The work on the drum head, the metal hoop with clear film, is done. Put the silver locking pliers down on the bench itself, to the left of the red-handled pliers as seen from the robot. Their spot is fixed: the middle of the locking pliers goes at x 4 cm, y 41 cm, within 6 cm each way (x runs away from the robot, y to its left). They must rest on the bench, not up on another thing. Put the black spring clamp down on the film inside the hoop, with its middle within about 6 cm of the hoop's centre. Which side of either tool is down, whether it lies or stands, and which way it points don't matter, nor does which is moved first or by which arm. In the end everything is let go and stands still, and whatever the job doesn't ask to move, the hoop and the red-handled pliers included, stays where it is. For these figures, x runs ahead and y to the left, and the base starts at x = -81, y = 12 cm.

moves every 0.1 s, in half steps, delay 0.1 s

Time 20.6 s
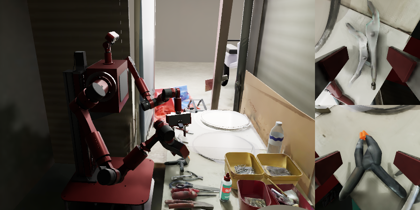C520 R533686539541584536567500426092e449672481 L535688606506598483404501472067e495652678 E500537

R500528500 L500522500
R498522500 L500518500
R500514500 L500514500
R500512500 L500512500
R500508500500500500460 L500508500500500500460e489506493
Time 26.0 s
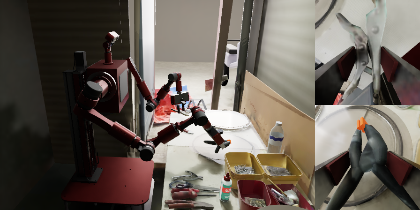C520 R596676568554581523526509404061e489658532 L547682701511598486421500439039e493671727 E500537

R536508604486504505490e526448600
R521506593486500503490e516456583
R511504569490498501490e509468560
R503500542494498500490e503482534
R501498516e501492514
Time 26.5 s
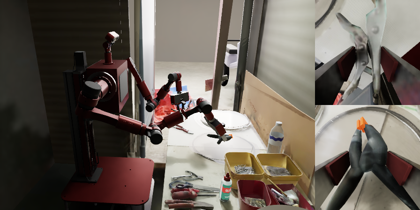C520 R601679589552584514525501403061e494649553 L547682701511598486421500439039e493671727 E500537

hold
hold
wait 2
R500512500 L500512500
R502524500 L500524500
R500528500 L500528500
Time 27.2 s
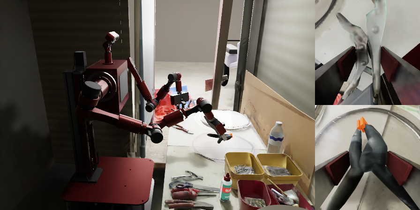C520 R602680589553584514525500403061e494648554 L547684701511598486421500439040e492672727 E500537

R500528500 L502528500
R500528500 L502528500
R500528500 L500528502
R500522500e489508513 L500522502
R500516500e491506513 L500516500
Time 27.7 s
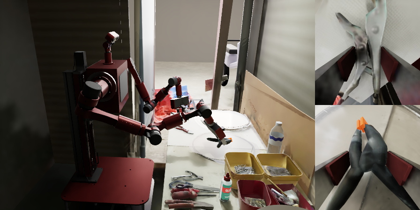C520 R602687588553584513525500403061e493651554 L547692701511598486421500439039e488675729 E500537

R498514500 L500514498
R500508500500500500526 L500508500500500502526
R500502500500500500526 L500500500500500502526
R500500500500500500514 L500498500500500500515
hold
